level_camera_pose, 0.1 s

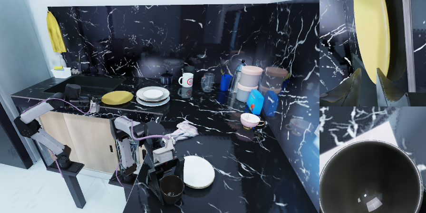R 40 510 325, 42 22 -88, -90 0 -43, 76. L -385 494 953, 76 30 58, -18 95 -26, 16. Camera 549, 0 49 87, 100 0 0
R510628331542522412410500457076 L404624488576530558482595474016

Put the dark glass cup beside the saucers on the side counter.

R509627331541522411409500458040
